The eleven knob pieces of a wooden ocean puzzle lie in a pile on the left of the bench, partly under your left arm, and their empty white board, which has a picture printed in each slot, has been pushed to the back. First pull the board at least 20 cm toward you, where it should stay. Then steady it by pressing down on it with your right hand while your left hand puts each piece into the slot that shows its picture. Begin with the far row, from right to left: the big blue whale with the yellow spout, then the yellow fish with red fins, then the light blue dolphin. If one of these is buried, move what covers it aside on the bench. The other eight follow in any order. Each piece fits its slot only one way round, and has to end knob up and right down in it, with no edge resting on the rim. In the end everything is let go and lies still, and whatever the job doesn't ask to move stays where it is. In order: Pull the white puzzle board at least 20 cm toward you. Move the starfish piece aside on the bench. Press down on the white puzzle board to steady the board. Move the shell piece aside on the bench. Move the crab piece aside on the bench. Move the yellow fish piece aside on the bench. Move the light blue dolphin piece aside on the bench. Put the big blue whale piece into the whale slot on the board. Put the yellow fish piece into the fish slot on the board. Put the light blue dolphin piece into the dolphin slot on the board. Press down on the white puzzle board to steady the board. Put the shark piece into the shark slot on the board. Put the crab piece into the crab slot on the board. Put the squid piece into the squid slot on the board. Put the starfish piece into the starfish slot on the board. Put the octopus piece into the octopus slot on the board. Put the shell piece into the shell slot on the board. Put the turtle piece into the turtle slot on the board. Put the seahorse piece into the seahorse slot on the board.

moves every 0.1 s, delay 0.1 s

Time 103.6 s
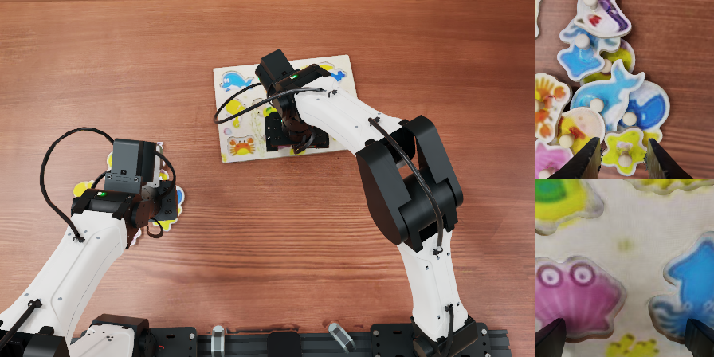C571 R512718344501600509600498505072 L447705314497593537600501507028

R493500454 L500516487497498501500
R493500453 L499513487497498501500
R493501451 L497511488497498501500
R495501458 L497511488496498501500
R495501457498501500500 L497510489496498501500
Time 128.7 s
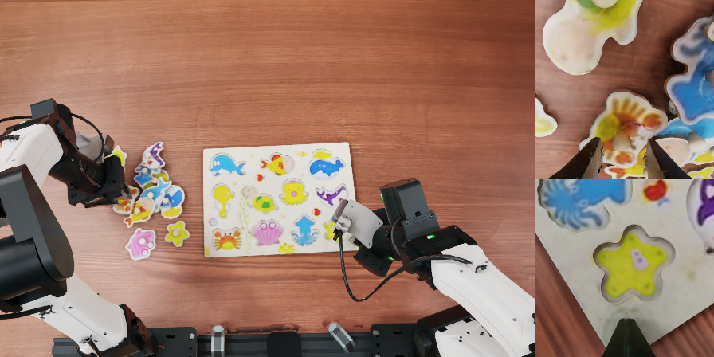C571 R538716295461590521550501586000 L428715317525597496594476525027

R509513488496500495500 L500504501
R509513488496500494500
R509513488496500494500
R509513488495500495500
R509513488495501495500
R509513488496500495500
R509512488496500495500
R509513488496500495500
R509513488496500495500
R509513488496500495500 L500500500499500500473
R509513488496500495500 L500500500499500500473
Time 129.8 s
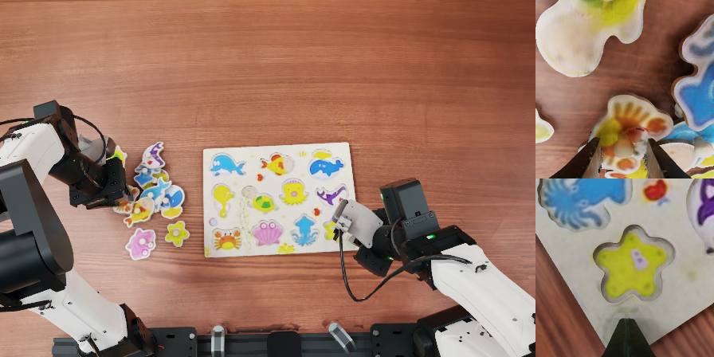C571 R538716295461590521550501586000 L428716316526596495594476525018

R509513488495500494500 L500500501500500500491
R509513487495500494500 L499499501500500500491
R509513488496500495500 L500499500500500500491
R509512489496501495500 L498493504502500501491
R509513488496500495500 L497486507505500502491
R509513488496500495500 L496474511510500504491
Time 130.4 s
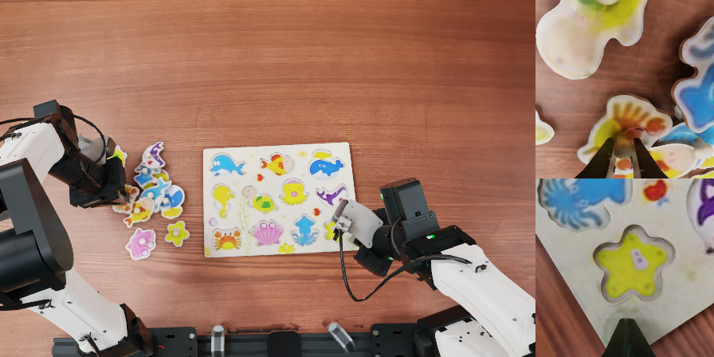C571 R538716295461590521550501586000 L428716317526597495594476525010

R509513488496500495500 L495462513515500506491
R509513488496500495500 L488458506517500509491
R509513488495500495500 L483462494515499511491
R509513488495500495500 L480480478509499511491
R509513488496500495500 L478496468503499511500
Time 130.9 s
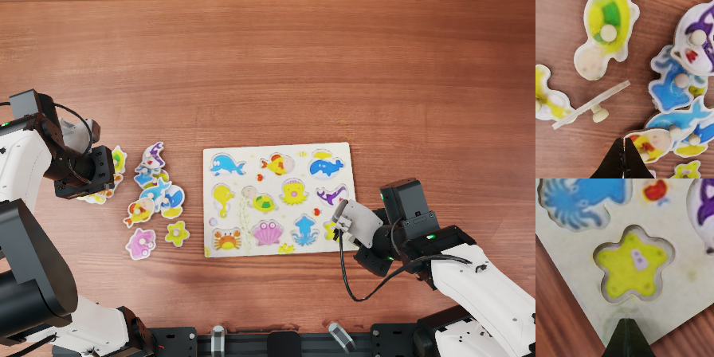C571 R538716295461590521550501586000 L424703320518597513595479522000

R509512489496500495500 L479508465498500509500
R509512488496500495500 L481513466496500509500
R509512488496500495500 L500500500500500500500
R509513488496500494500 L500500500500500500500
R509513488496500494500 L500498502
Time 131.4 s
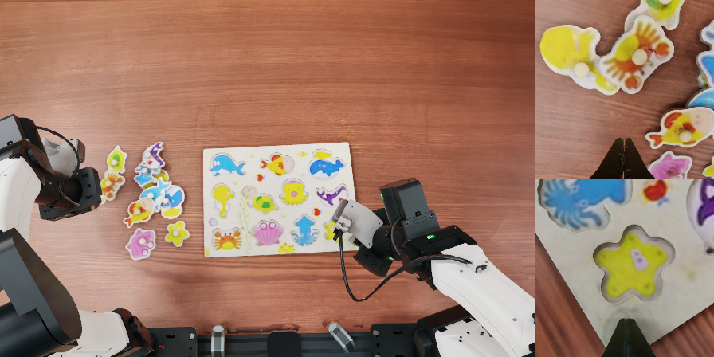C571 R538716295461590521550501586000 L418705312512598514596485524000

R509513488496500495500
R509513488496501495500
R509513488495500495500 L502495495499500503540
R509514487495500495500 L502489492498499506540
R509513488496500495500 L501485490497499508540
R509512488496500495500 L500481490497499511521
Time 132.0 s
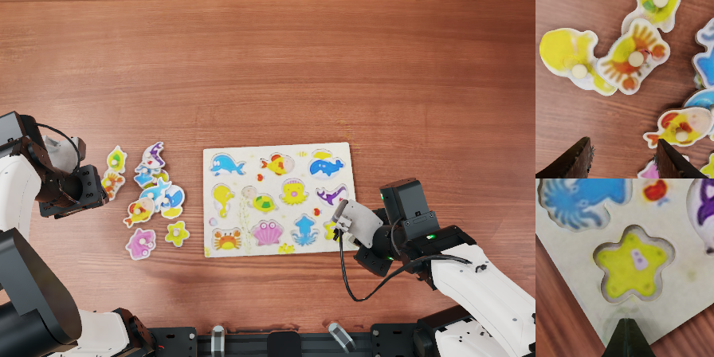C571 R538716295461590521550501586000 L419704312511599513596486524044

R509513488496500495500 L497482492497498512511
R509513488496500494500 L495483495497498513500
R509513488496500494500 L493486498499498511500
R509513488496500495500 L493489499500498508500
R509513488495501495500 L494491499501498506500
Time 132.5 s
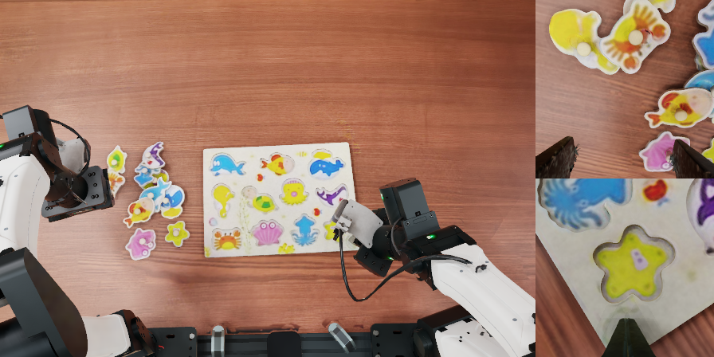C571 R538716295461590521550501586000 L420700309502600507597496523060

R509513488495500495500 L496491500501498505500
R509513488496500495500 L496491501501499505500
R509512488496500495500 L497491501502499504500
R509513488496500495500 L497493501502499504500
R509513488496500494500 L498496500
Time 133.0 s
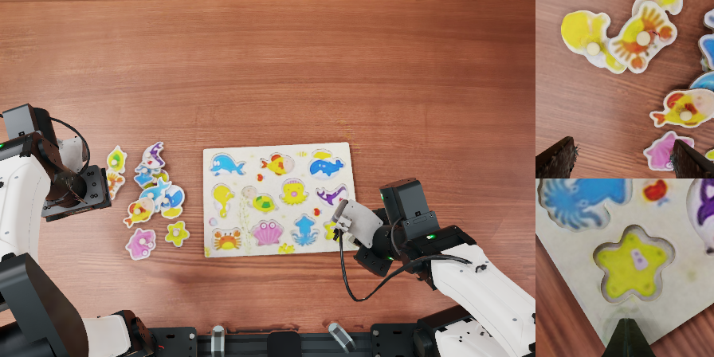C571 R538716295461590521550501586000 L419699309499600508597499525060

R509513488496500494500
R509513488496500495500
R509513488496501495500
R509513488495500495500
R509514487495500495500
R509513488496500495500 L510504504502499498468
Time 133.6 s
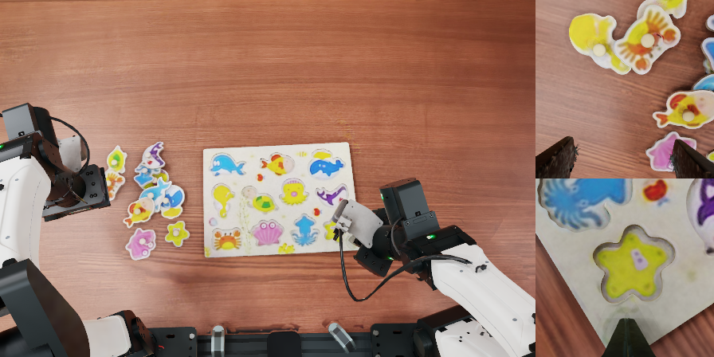C571 R538716295461590521550501586000 L419698309497600508597501525060

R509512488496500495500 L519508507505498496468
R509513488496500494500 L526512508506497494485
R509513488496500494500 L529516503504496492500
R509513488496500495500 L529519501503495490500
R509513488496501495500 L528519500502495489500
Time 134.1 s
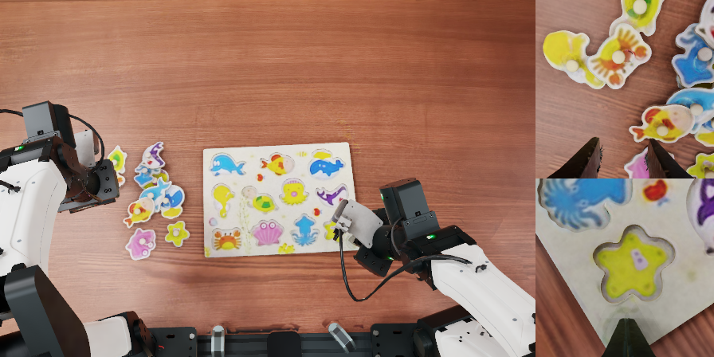C571 R538716295461590521550501586000 L425699314498599516596498526028

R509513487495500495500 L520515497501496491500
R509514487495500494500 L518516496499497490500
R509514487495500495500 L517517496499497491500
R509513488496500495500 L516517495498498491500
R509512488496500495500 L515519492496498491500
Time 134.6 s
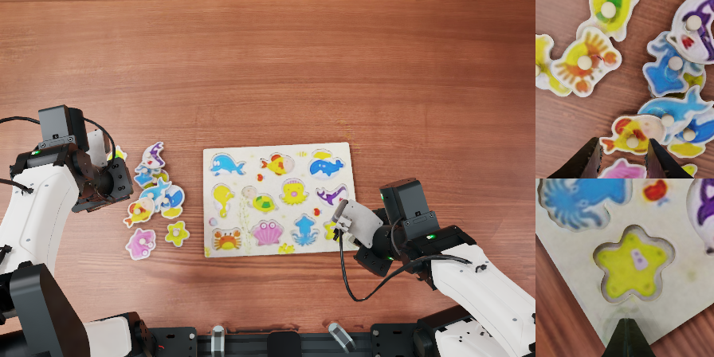C571 R538716295461590521550501586000 L430702316503598520595490530028

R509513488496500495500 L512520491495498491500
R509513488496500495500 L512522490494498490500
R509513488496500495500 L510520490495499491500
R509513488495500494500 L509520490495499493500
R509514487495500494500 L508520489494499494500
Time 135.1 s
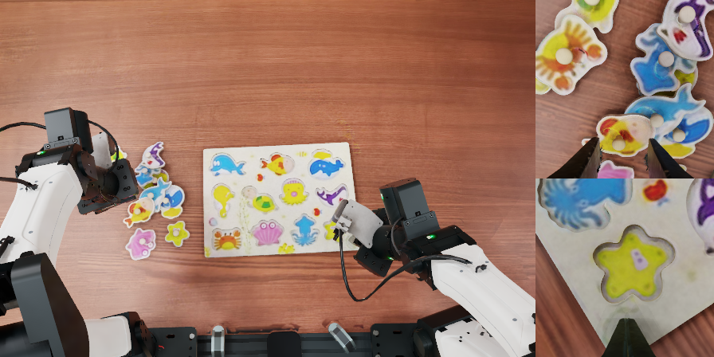C571 R538716295461590521550501586000 L433705316509598519593485532028

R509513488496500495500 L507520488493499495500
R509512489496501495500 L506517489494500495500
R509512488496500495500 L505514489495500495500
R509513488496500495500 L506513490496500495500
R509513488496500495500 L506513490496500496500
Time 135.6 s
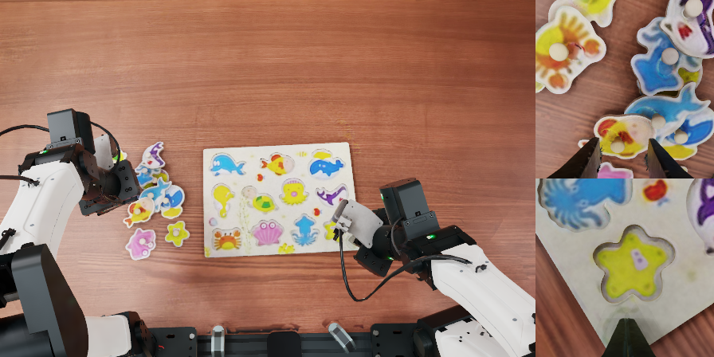C571 R538716295461590521550501586000 L433707316510598517593485533028

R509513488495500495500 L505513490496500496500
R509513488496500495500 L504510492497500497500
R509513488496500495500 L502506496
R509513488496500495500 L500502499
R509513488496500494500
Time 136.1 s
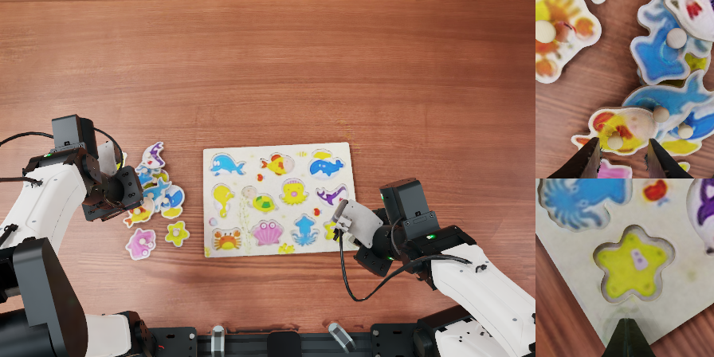C571 R538716295461590521550501586000 L435709313513598514592483534028

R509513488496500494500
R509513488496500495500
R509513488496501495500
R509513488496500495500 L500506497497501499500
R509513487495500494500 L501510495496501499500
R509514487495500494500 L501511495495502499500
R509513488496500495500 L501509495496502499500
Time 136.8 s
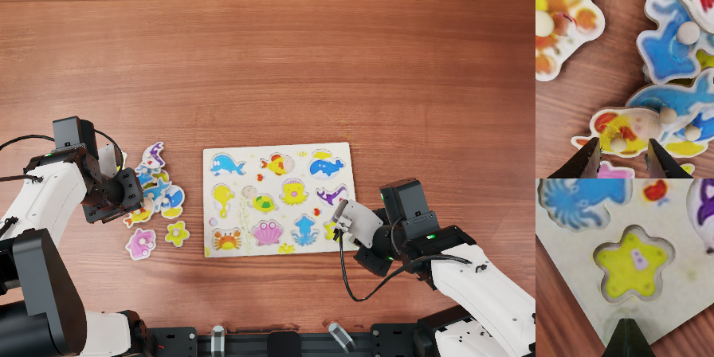C571 R538716295461590521550501586000 L435712312515598511592483535028

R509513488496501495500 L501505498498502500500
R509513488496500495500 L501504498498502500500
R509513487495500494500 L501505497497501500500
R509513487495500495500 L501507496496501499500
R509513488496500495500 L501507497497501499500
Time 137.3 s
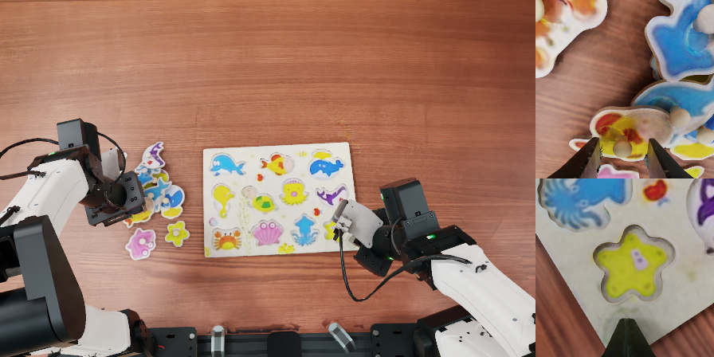C571 R538716295461590521550501586000 L435715311516599506592483535028

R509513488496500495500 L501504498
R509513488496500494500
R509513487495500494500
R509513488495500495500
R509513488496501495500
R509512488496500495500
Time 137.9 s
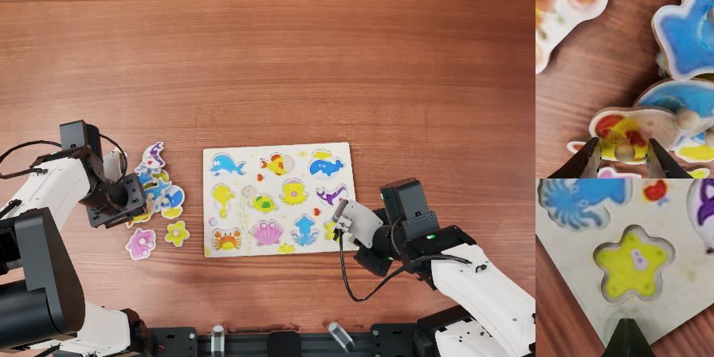C571 R538716295461590521550501586000 L435716310517599504592483535028

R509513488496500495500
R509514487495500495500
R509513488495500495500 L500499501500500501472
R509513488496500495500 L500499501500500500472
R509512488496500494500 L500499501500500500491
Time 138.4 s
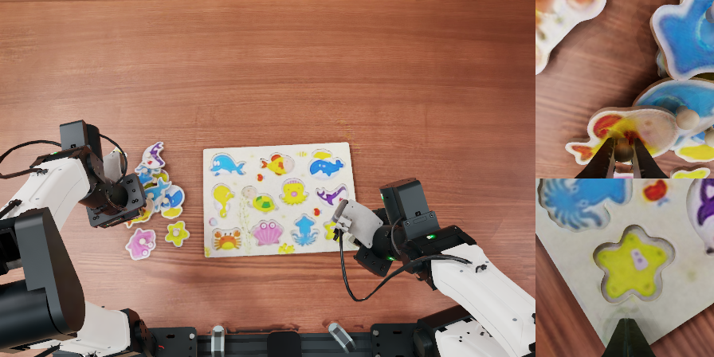C571 R538716295461590521550501586000 L435716310517599504592483535010

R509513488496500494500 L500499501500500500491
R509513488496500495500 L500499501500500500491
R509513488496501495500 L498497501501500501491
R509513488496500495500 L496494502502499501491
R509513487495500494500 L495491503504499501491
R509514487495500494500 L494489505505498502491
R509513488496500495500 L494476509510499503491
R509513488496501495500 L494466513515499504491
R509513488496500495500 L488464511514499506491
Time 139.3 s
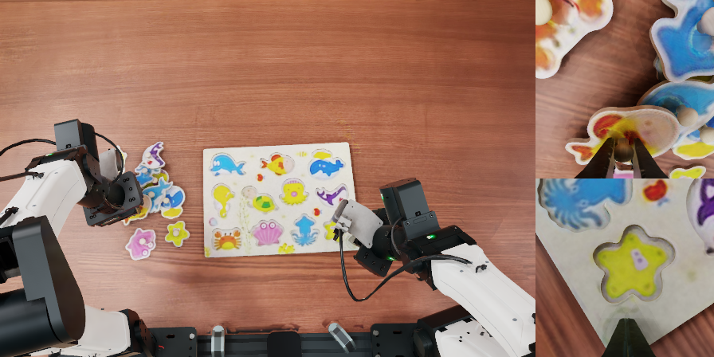C571 R538716295461590521550501586000 L434713311515598509592483535010

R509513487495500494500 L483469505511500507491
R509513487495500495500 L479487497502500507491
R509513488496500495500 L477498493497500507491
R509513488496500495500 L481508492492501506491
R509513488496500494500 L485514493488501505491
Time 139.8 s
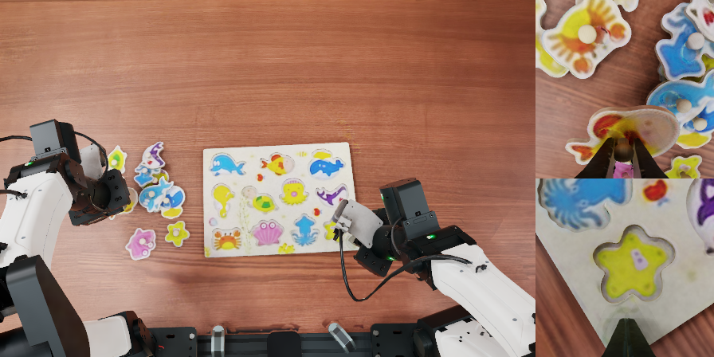C571 R538716295461590521550501586000 L429707311511598516592484535010

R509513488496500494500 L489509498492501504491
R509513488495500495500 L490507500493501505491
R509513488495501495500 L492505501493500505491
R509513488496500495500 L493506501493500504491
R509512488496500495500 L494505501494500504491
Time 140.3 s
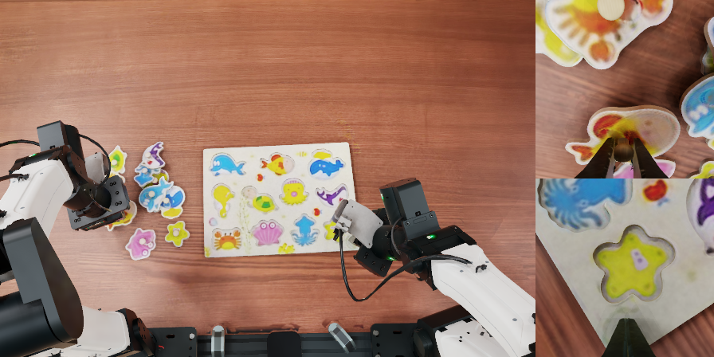C571 R538716295461590521550501586000 L427713307510599501593490536010

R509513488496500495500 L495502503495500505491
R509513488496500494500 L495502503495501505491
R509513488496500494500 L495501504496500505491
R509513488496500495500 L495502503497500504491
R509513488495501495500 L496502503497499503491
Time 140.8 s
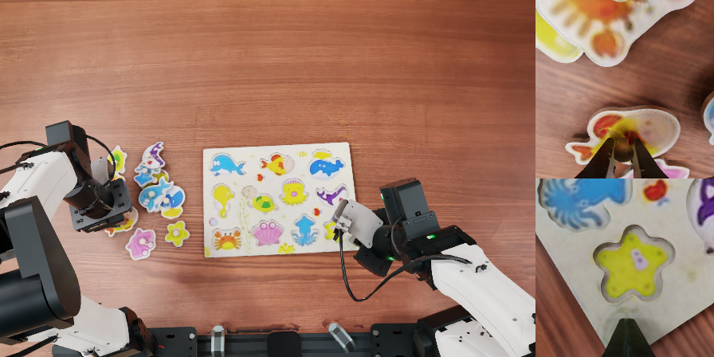C571 R538716295461590521550501586000 L427717305509599493593494535010

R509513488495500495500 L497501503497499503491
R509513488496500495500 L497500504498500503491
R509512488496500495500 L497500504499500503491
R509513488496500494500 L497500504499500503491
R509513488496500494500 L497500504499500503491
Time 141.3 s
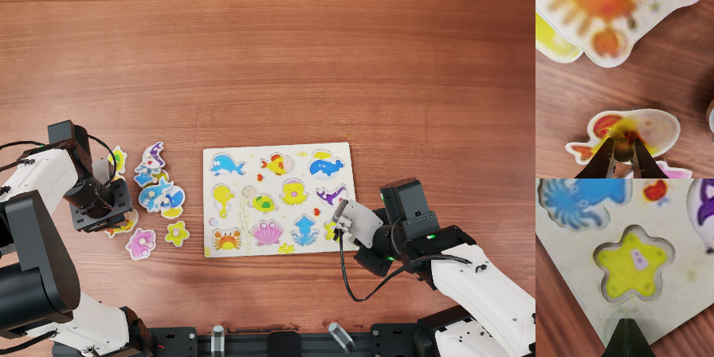C571 R538716295461590521550501586000 L427717305509599491593494536010

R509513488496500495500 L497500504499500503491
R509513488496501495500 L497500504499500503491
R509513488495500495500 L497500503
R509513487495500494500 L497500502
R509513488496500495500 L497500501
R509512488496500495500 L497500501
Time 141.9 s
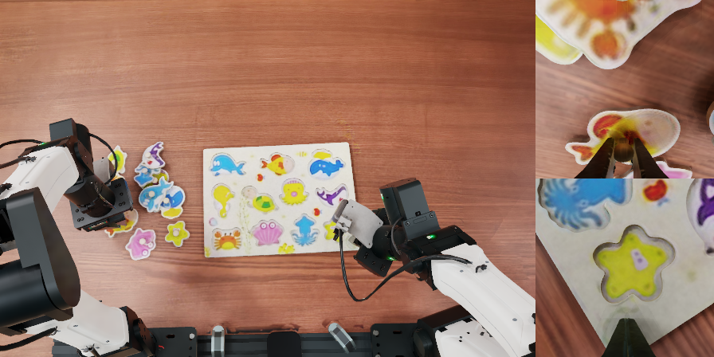C571 R538716295461590521550501586000 L427717305509599489593496535010

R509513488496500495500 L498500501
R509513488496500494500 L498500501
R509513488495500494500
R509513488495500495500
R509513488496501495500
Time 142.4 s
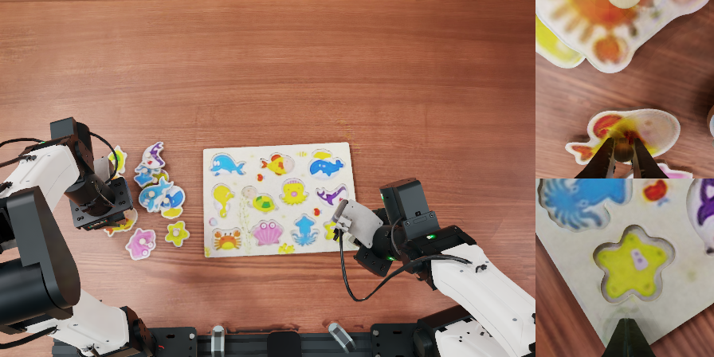C571 R538716295461590521550501586000 L427717306508599489593497535010

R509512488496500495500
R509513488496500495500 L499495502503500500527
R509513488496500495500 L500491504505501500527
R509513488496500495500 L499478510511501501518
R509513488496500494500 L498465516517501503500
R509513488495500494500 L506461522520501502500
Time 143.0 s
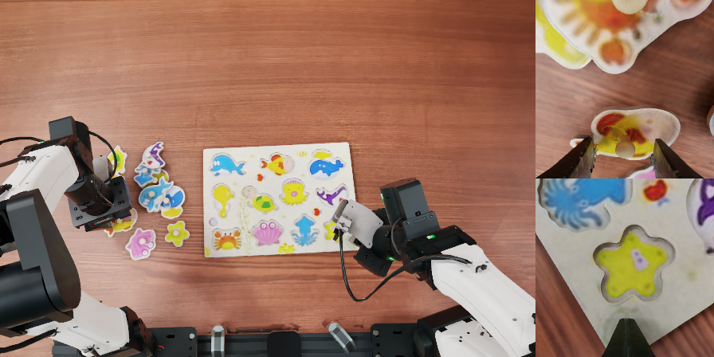C571 R538716295461590521550501586000 L426715307506600492594498535036

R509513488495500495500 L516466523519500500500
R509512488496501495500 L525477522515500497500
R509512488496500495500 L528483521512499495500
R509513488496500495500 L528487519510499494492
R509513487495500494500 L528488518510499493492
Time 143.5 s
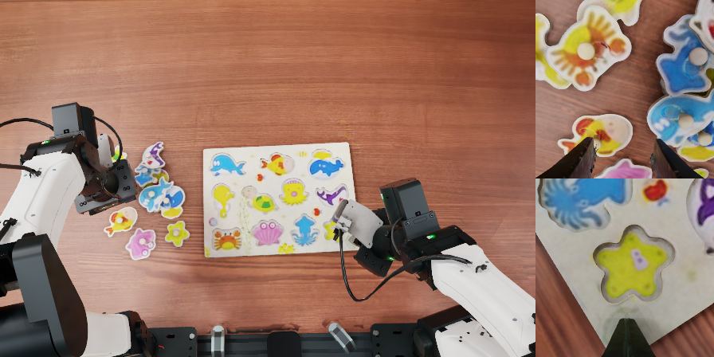C571 R538716295461590521550501586000 L431707315501599510594495534034

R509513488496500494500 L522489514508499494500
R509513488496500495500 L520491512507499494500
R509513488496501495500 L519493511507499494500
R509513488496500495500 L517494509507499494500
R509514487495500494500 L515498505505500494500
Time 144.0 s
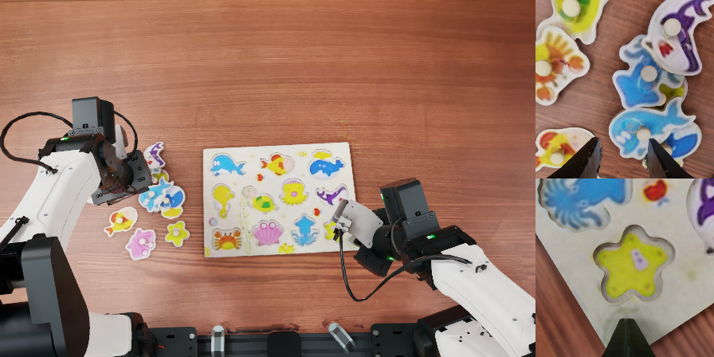C571 R538716295461590521550501586000 L436706320502598517593492535028

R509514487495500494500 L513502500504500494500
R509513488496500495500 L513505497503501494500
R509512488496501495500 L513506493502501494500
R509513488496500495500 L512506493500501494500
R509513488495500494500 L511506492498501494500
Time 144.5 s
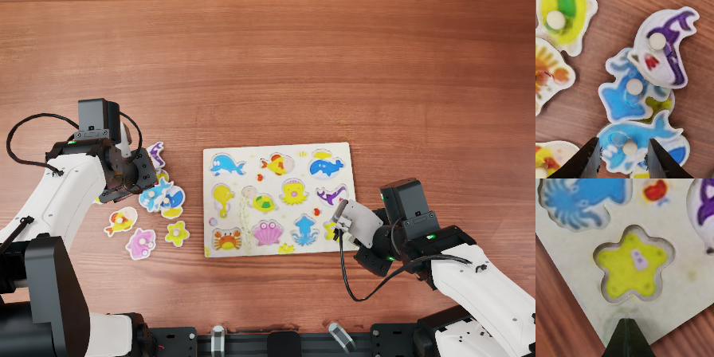C571 R538716295461590521550501586000 L438707322503598522593489536028

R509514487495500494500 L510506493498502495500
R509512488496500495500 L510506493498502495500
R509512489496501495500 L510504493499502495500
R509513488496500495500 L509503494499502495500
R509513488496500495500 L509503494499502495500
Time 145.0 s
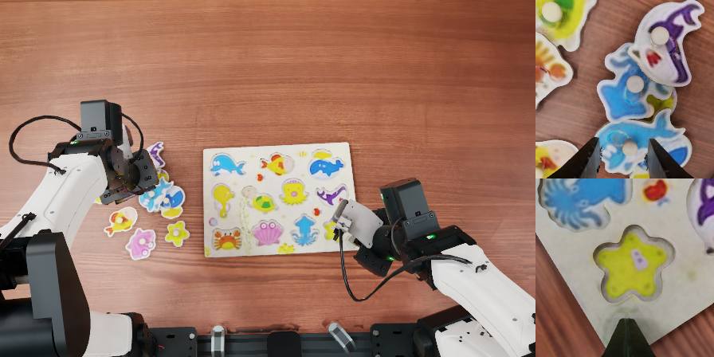C571 R538716295461590521550501586000 L438708322503598520592490537028

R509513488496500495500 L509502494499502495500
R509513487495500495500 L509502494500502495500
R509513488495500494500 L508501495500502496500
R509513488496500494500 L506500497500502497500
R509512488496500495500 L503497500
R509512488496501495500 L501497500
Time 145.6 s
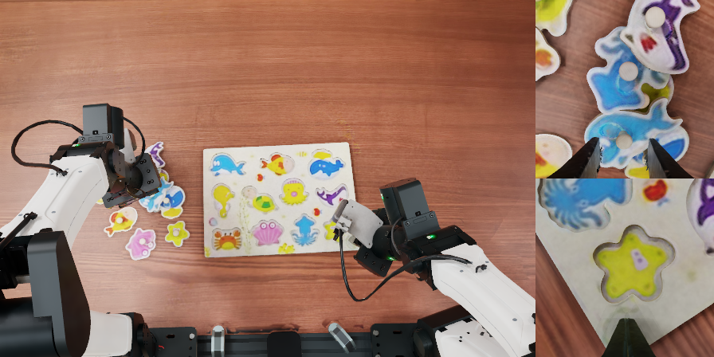C571 R538716295461590521550501586000 L440710320507598519592486536028

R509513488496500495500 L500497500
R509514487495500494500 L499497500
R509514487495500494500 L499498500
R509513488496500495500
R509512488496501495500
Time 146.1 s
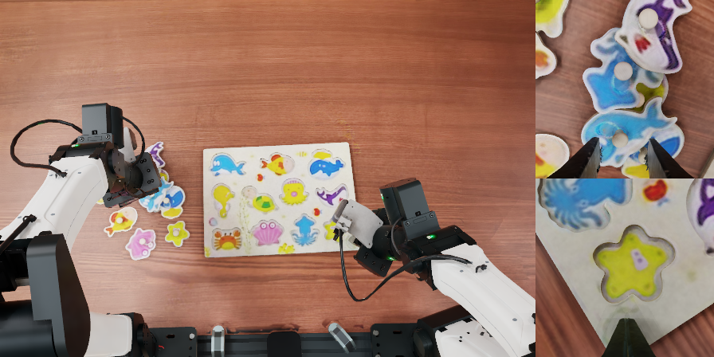C571 R538716295461590521550501586000 L441709320508598520592485535028

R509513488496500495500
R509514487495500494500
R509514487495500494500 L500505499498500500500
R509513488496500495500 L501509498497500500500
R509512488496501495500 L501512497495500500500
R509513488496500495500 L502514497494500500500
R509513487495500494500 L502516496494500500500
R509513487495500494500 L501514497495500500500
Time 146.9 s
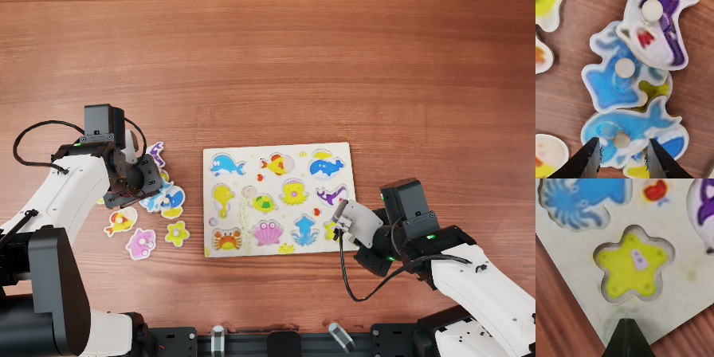C571 R538716295461590521550501586000 L441711320508598517593486535028

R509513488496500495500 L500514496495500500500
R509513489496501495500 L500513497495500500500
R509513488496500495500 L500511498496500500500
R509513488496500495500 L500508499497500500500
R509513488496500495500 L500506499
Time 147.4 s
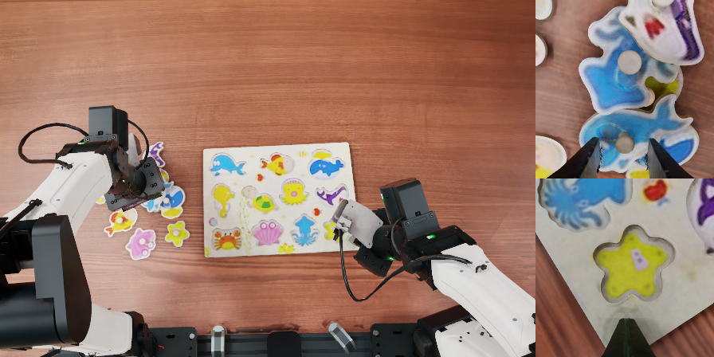C571 R538716295461590521550501586000 L441714319509599513593487535028

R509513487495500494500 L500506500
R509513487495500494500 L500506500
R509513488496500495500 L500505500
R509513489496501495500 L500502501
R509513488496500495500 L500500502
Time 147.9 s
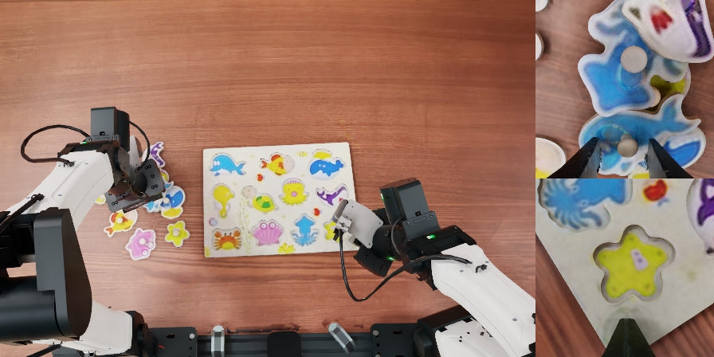C571 R538716295461590521550501586000 L441715318509599511593488535028

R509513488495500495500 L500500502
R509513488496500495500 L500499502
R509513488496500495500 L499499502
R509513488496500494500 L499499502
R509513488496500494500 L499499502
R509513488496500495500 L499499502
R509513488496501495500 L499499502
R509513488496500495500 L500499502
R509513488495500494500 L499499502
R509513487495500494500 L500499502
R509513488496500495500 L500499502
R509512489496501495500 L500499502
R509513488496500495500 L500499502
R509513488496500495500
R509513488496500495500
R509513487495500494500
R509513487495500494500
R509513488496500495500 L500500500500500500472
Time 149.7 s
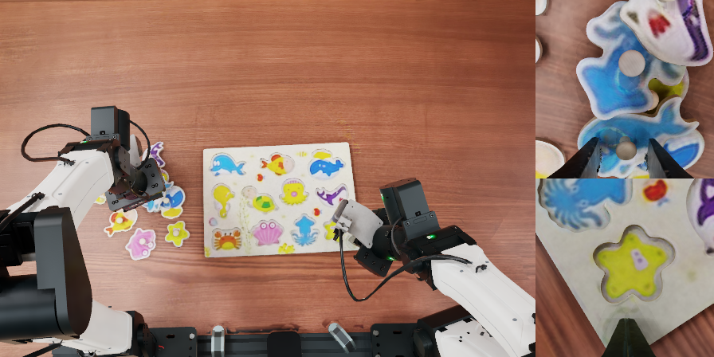C571 R538716295461590521550501586000 L441715318509599511593488535028

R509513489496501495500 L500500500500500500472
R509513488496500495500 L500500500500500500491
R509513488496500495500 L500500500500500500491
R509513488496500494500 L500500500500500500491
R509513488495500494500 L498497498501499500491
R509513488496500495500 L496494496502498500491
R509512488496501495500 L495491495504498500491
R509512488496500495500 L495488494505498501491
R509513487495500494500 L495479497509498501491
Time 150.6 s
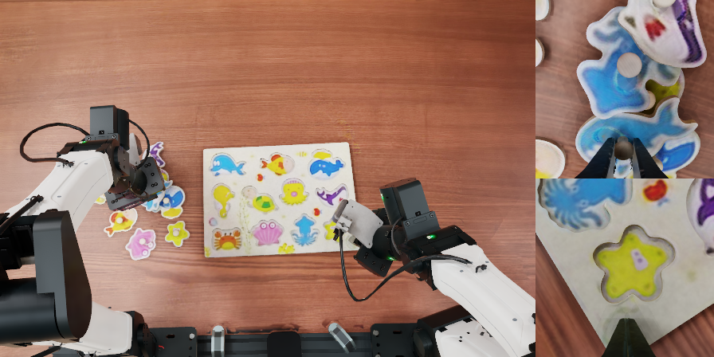C571 R538716295461590521550501586000 L441713319509599514593487535010

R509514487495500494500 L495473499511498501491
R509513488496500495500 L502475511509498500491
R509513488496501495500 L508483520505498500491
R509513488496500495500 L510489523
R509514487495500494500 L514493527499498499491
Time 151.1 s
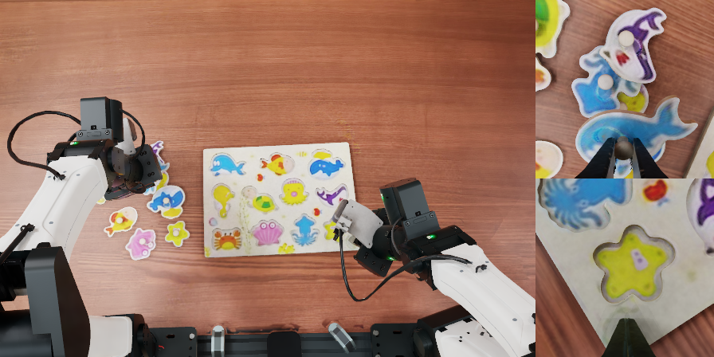C571 R538716295461590521550501586000 L442704325508596527593483533010

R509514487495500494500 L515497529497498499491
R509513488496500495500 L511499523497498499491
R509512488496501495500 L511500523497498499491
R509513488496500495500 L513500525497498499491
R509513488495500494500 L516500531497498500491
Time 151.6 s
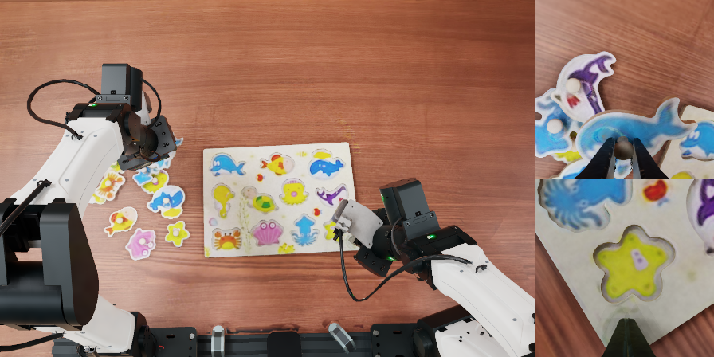C571 R538716295461590521550501586000 L448703338510596524593482532010

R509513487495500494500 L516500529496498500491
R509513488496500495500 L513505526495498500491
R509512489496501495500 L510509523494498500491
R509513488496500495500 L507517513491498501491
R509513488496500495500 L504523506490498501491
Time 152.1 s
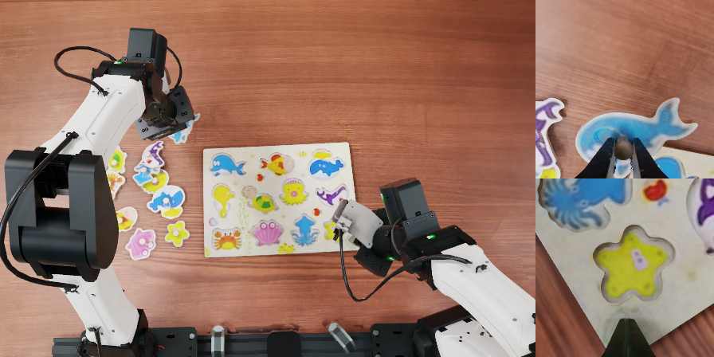C571 R538716295461590521550501586000 L455705351511598519593483533010

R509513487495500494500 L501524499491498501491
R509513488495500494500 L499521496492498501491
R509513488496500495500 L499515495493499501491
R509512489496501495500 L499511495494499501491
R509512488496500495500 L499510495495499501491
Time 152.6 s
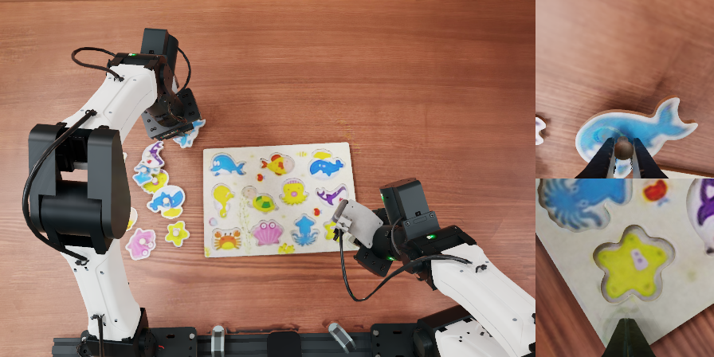C571 R538716295461590521550501586000 L456713351510599509593487534010

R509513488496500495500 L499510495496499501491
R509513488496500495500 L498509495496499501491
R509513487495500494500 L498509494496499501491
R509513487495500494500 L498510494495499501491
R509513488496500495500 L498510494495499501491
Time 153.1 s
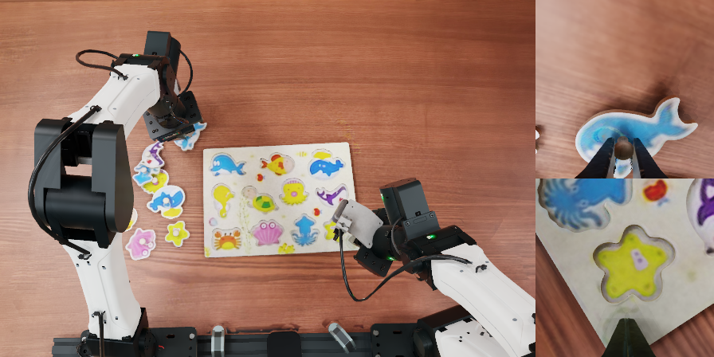C571 R538716295461590521550501586000 L456716351510599506593489535010

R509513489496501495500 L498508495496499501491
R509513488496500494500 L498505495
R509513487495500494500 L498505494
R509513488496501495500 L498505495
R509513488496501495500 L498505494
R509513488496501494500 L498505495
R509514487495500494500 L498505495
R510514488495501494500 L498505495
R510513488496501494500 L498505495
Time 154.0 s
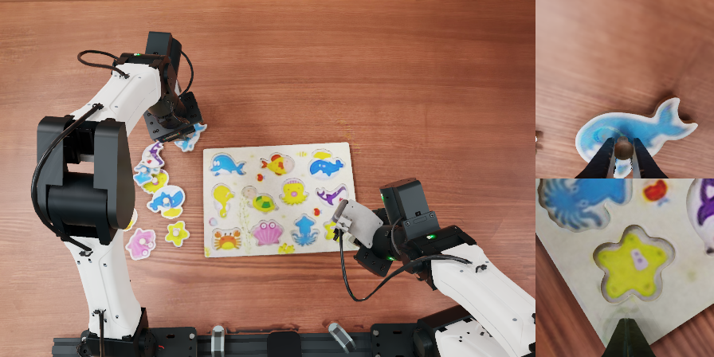C571 R538716295461590521550501586000 L456717351510599504593489535010

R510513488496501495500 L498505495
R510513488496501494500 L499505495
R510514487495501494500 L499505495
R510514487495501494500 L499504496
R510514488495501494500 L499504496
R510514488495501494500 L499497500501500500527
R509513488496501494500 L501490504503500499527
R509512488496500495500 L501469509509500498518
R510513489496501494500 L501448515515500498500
